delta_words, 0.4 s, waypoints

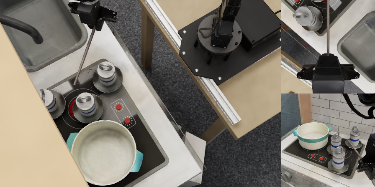R -95 628 363, 0 100 -5, -97 2 26, 5. Camera 704, 0 95 31, 100 0 0

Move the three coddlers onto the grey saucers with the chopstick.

R left 7 down 1 near 1 tipaway 2 cw 17 close 5
